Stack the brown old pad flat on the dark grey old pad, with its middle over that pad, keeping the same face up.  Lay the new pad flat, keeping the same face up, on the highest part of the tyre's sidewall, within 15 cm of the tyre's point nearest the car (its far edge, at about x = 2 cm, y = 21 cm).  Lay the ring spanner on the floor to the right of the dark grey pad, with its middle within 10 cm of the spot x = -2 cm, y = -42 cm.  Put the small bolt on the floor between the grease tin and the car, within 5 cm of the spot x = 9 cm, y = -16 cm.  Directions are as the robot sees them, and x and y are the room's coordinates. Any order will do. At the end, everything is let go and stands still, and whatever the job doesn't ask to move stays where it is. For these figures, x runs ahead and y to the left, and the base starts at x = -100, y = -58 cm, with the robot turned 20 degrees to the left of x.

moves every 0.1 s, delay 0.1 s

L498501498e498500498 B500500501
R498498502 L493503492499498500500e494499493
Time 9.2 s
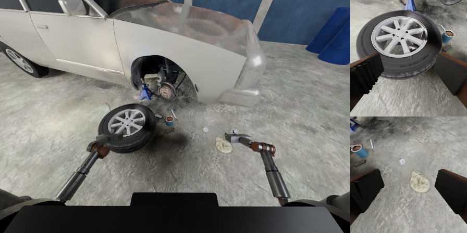C548 R616698380497569572600502503072e623650249 L388697375498568573600499504072e385650242 E500548

R498498502 L486507483498496501500e488498487
R499498501 L481509475498495502500e482496480
R499498501 L477511467497494502500e476494475
R499498501 L474511461497493503500e472491471
L473510457497493503500e470488468
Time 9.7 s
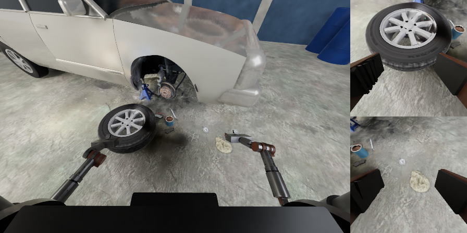C548 R616698380497569572600502503072e623650249 L379701362489571570599502513072e377647234 E500548

L474509454497493502500e468485467
L476507451498493502500e466481466
L479505450499494502500e465478466
L483503451499495501500e466475469
L486501452499495500500e468474472
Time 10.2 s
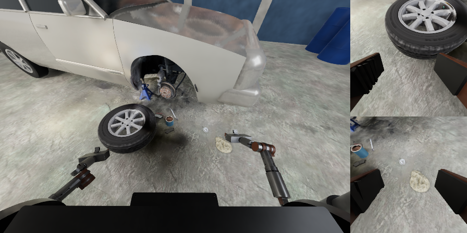C548 R616698380497569572600502503072e623650249 L367705337478572566596505526072e360638217 E500548

L489499454500495499500e471473474
L493497458500496498500e473473478
L496496462500497498500e476474482
L498496467500498498500e480477485
L499497473500498498500e484480489
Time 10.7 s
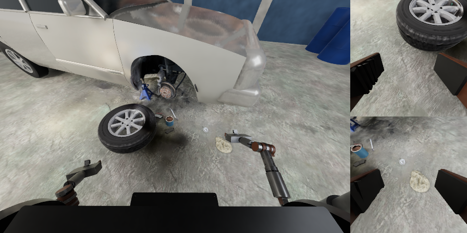C548 R616698380497569572600502503072e623650249 L364704315475573564594502534072e347625205 E500548

L499497481e489486493
L500498489500500499500e493491495
L500499496e497496498
hold
hold
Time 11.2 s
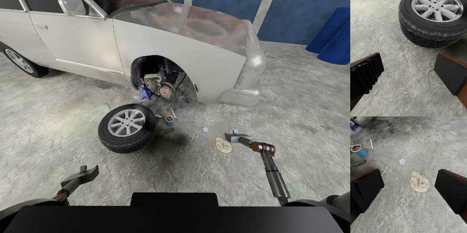C548 R616698380497569572600502503072e623650249 L364703308475573563594501535072e342620202 E500548

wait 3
B505501496
B510503491
B514504487
B517506484
B518507483
B519507482
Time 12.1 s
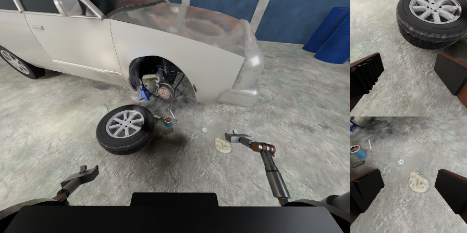C548 R612698378499569572600502500072e616651248 L359703314477573564595501533072e334620208 E500548

B519507482
B519507482
B519507482
B519507482
B519507482
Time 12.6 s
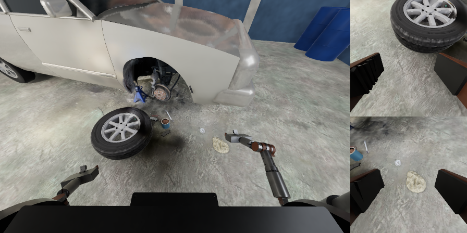C548 R615697377499569572600502500072e619649247 L361702312477573564594501533072e337619206 E500548

B519507481
B518506481
B518506482
B518506482
B518507482
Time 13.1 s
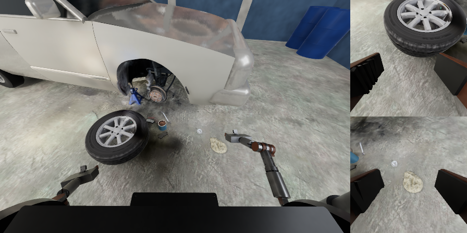C548 R613697379499569572600502500072e618649248 L360702314477573564594501533072e335618209 E500548

B519507482
B519507482
B519507482
B519507482
B519507481
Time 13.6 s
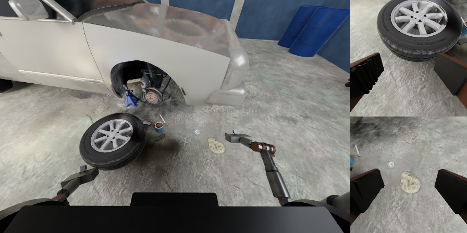C549 R614698377499569572600502500072e618650247 L360702312477573564594501533072e335619206 E500548

B518507481
B518507482
B518507482
B518507482
B519507482
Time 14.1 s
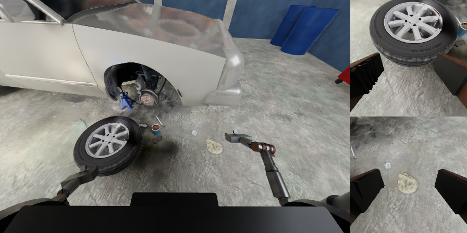C548 R615697380498569572600502501072e620649249 L362701313477573564594501534072e338618207 E500548

B519507482
B519507482
B519507481
B518507481
B518507482
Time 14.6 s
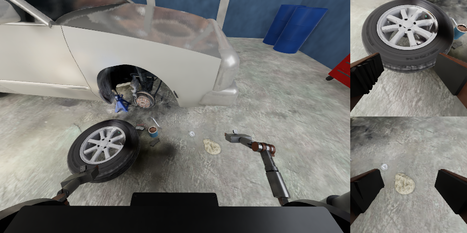C548 R614696378499569572600502500072e618649248 L360701314477573564595501533072e335618208 E500548

B518507482
B518507482
B519507482
B518507482
B518507482
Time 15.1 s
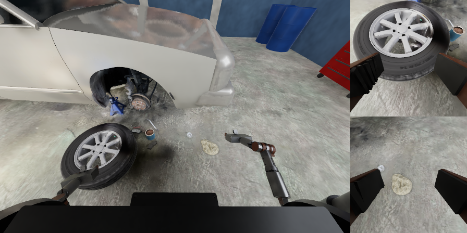C548 R614697376499569572600502499072e617649246 L360701313478573564595501532072e334618208 E500548

B518507482
B518507482
B519507481
B519507481
B519507482
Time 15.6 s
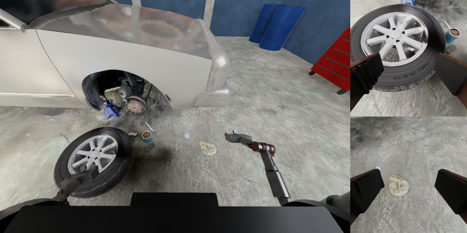C549 R616697377499569572600502500072e620650247 L362702313477573564594501533072e337619207 E500548

B518507482
B518507482
B518507482
B518507481
B518507481
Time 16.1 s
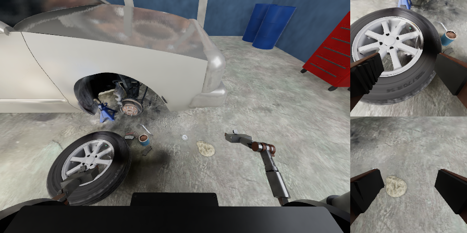C548 R614694379498569572600502502072e620647248 L361699310476573564594501534072e338616204 E500548

B519507482
B519507482
B519507482
B519506482
B519506482
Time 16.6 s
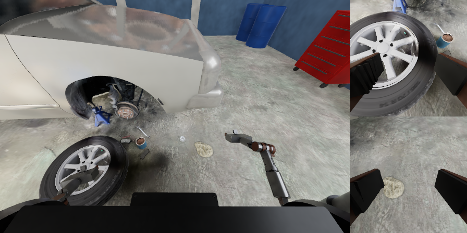C547 R613695375499569572600502500072e618648245 L360700310477573564594501533072e335617204 E500548

B519505482
B519505482
B519505482
B519505481
B519505481
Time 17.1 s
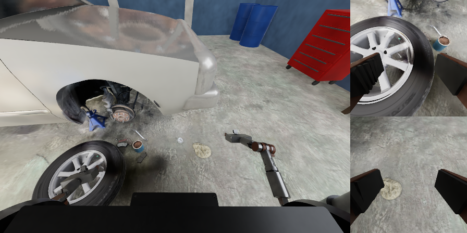C548 R614696377499569572600502500072e618648247 L360701314477573564595501532072e335618208 E500548

B519505481
B519505482
B519505482
B519505482
B519505482
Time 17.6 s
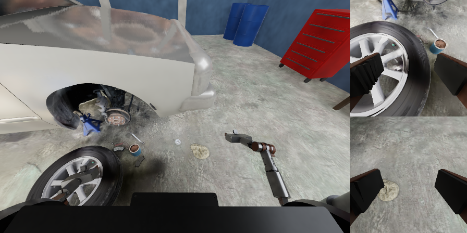C548 R614696378499569572600502500072e618649247 L360701313477573564594501533072e335618208 E500548

B519505482
B519505482
B519505482
B519505481
B519505482
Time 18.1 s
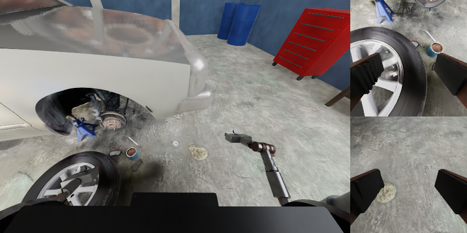C548 R614697382499569572600502500072e618650252 L360702317477573564594501533072e336619212 E500548

B520505482
B520505482
B520505482
B519505481
B519505481
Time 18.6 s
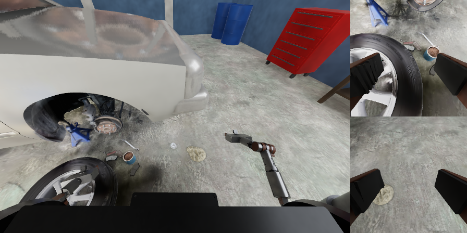C547 R618695379499569572600502500072e622648248 L364700315477573564595501532072e339617210 E500548

B519505481
B519505482
B519505482
B519505482
B519505482
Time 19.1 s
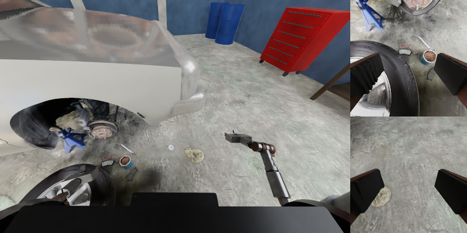C548 R615698378499569572600502500072e619651248 L361703313477573564594501533072e336620208 E500548

B520505482
B520505482
B520505482
B519505482
B519505481
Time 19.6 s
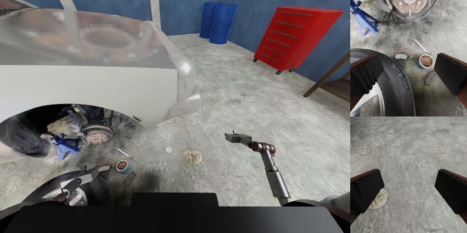C548 R614696378499569572600502500072e619648247 L361701313477573564594501533072e336618208 E500548

B519505481
B519505481
B519506482
B519506482
B515504487
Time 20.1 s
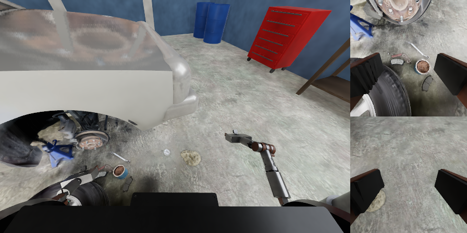C549 R613693375499569572600502500072e617646244 L359698311477573564595501532072e334615204 E500548

B510502491
B506501495
hold
hold
hold
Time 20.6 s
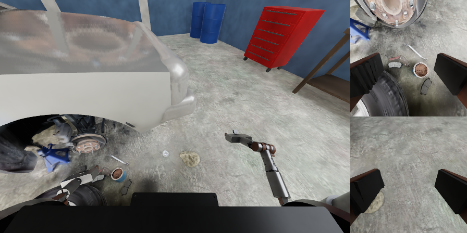C548 R616699377499569572600502500072e621652246 L363704312477573564594501533072e338621206 E500548

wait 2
R500507500e500507500 L500507500e500507500
R500515500e500514500 L500514500e500514500
R500518500e500518500 L500518500e500518500
R500518500e500518500 L500518500e500518500
R500518500e500518500 L500518500e500518500
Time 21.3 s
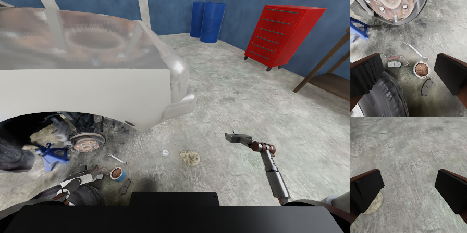C548 R613697379498569572600502501072e619650248 L360702312477573564594501534072e336619206 E500548

R500518500e500518500 L500518500e500518500
R500518500e500518500 L500518500e500518500
R500518500e500518500 L500518500e500518500
R500518500e500518500 L500518500e500517500
R500517500e500517500 L500517500e500517500
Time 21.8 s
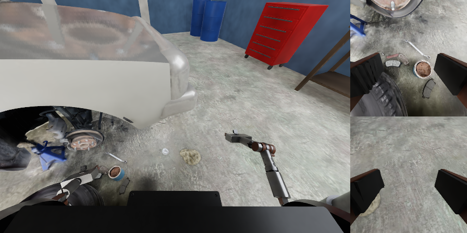C548 R609696375499569572600502500072e613649244 L355701312477573564595501532072e330618206 E500548

R500517500e500518500 L500517500e500517500
R500518500e500518500 L500518500e500518500
R500518500e500518500 L500518500e500518500
R500518500e500518500 L500518500e500518500
R500518500e500518500 L500518500e500518500
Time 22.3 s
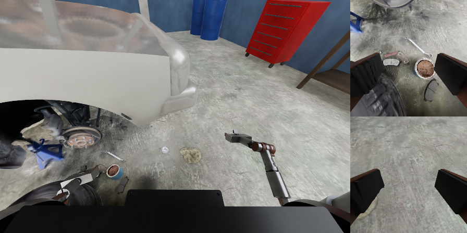C548 R613697378498569572600502501072e618650247 L360702311477573564594501534072e336619206 E500548

R500518500e500518500 L500518500e500518500
R499518500e500518500 L500518500e500518500
R500518500e500518500 L500518500e500518500
R500518500e500518500 L500518500e500518500
R500518500e500517500 L500518500e500517500
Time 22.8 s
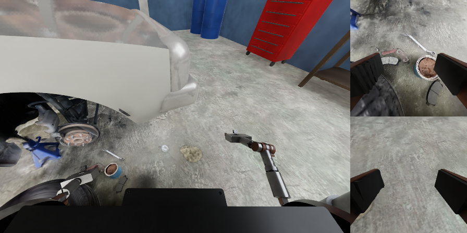C548 R614698378498569572600502501072e619650247 L361702311477573564594501533072e337619205 E500548

R500518500e500518500 L500518500e500518500
R500517500e500518500 L500518500e500518500
R500518500e500518500 L500518500e500518500
R500512500e500512500 L500511500e500511500
R500506500e500506500 L500506500e500506500
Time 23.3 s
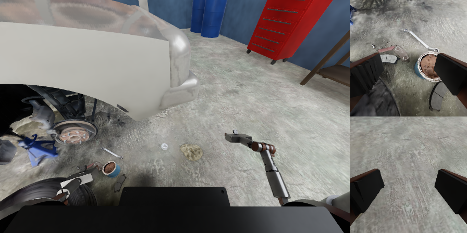C548 R613695378498569572600502501072e619647248 L360699311476573564594501534072e336616205 E500548

R500502500e500503500 L499503500e500503500
R500503500e500504500 L500503500e499504500
R500503500e500505501 L500502500e499504500
R500503500e501506501 L500502500e499505499
R500503501e501505500 L500504500e500504500
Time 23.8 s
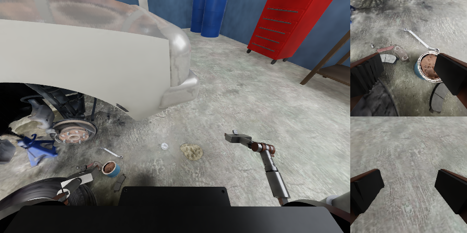C548 R618699382498569572600502501072e624651252 L366704315477573564594500534072e342621209 E500548

R500502500e500504500 L500503500e500503500
R500503500e500505500 L500502500e500504500
R500503500e500505500 L500503500e499505500
R500503500e500504500 L500503501e500504500
R500502500e500503500 L500503500e500503500
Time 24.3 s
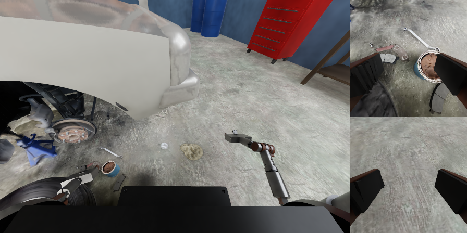C549 R613700378498569572600502501072e618653248 L360705312477573564594500534072e336622206 E500548

R500503500e500504500 L500503500e499504500
R500503500e501505500 L500503500e499504500
R500503500e501506500 L500503500e499505499
R501503500e500505500 L500504500e500504500
R501503500e500503500 L500502500e500503500
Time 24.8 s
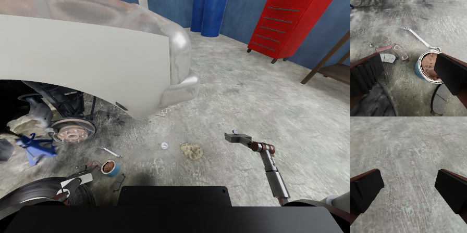C549 R613700378498569572600502501072e618653248 L360705312477573564594500534072e336622206 E500548

Re500503500 Le499503500
Re500503500 Le499502500
Re500503500 Le499502500
Re501503500 Le499502500
Re501503500 Le499502499
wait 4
L501506512499496499476
L501511524497493499476
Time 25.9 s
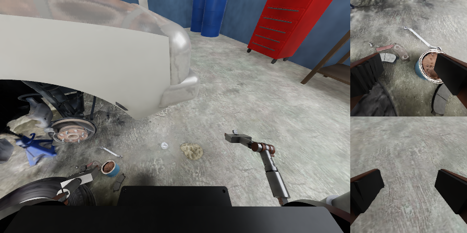C549 R613701378498569572600502501072e618653248 L360706313476573563594500535065e337624208 E500548

L503514538495486497491
L504518546492478495500
L507517550492473492500
L507516550492471491500
L506515547493473491500
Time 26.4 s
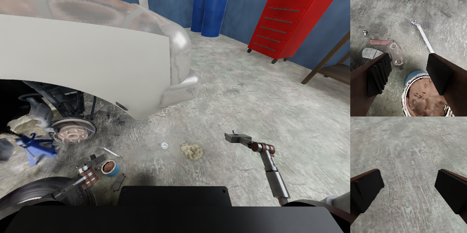C549 R613701378498569572600502501072e618653248 L360717334462585537571502571050e352642237 E500548

L506514546494474490500
L505514541496478491500
L505512540497482493500
L503511531498488495500
L503507527500493497500
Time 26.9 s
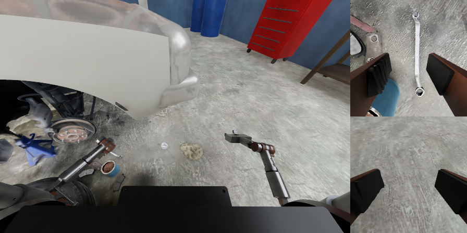C549 R613701378498569572600502501072e618653248 L362724352464592516542500591050e368648265 E500548

L501504513500497499500
L501500505
hold
hold
L493511501500500500495
L487522501499501500495
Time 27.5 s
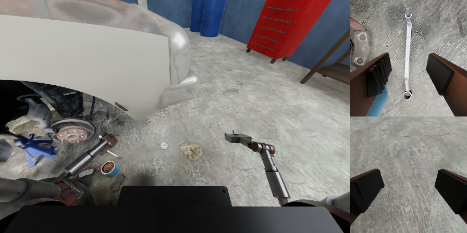C549 R613701378498569572600502501072e618653248 L362726357465592515538500592049e371646272 E500548

L490526501
L493528501
L496525500
L499520500
L500514501
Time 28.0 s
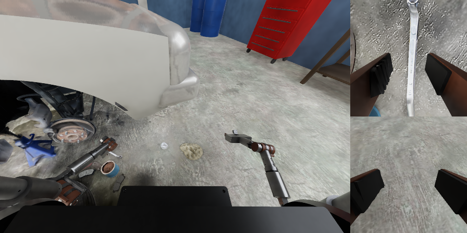C549 R613701378498569572600502501072e618653248 L357739357465593514539501592046e371646275 E500548

L500511500
L500506500500500500460
L500501500500500500460
L500500500500500500476
L500500500500500500487
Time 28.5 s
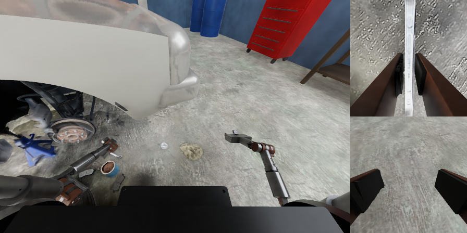C549 R613701378498569572600502501072e618653248 L357743358465593514539501592015e372645276 E500548

L500500500500500500487
L500500500500500500487
L502494500
L503488500
L511484498500504500490
L519482497500507500490
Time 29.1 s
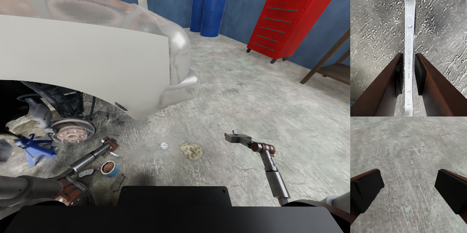C549 R613701378498569572600502501072e618653248 L359739358465593514540501592015e372646275 E500548

L525485496500509500490
L527490495500510500490
L524494496500510499490
L519496496500508500490
L511498498500504500490
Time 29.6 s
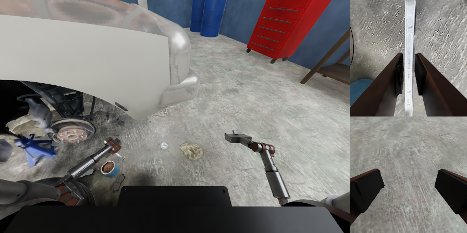C549 R613701378498569572600502501072e618653248 L371733356468593520554500584015e372648269 E500548

L503500500
hold
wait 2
L512500498500502500490
L524499496500504500490
L540499494500512500490
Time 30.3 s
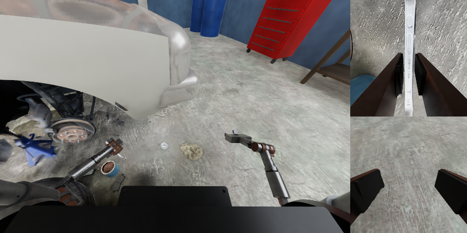C549 R613701378498569572600502501072e618653248 L376732355469593521558501582015e373648268 E500548

L549499493500519500490
L554499491500526500490
L555498491500531500490
L554499491500531500490
L549499492500529500490
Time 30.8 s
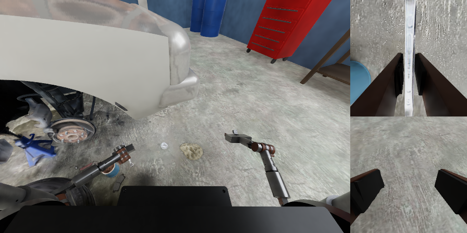C549 R613701378498569572600502501072e618653248 L403732351481593532587501549015e375650264 E500548

L544501492500527500490
L542504493500525500490
L539507494500521500490
L537508494500519499490
L531512495500515500490
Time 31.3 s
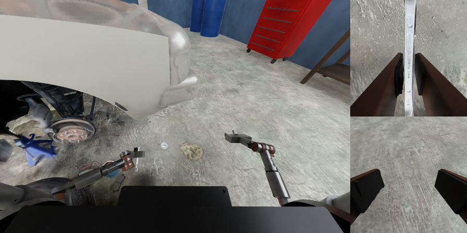C549 R613701378498569572600502501072e618653248 L428734347500593537600500500015e374649267 E500548

L526514496500512500490
L517515498500508500490
L512515498500506500490
L506513499500503500490
L502510500
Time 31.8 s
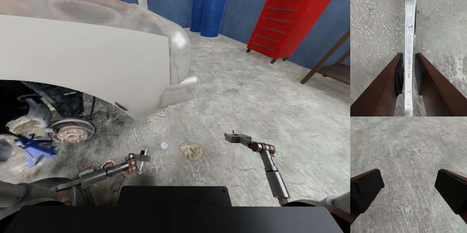C549 R613701378498569572600502501072e618653248 L436741346504593537599501486015e377649269 E500548

L501506500500500500524
L500501500500500500524
L500500500500500500513
hold
hold
